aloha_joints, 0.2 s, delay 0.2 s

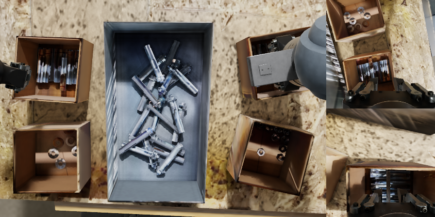R joints -117 -64 51 104 58 -19 -30, 420 -209 41, 0 0 -100, 98 17 0, 28. L joints 94 63 -45 -110 21 -44 17, 407 232 166, 0 0 -100, 26 97 0, 30. Camera 394 -1 836, -7 0 -100, -1 -100 0
[1.649, 1.103, -0.791, -1.918, 0.362, -0.772, 0.302, 0.29, -2.048, -1.114, 0.898, 1.817, 1.012, -0.333, -0.528, 0.27]

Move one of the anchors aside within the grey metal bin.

[1.651, 1.139, -0.791, -1.909, 0.262, -0.754, 0.321, 0.30, -2.017, -1.111, 0.898, 1.822, 1.014, -0.332, -0.559, 0.28]
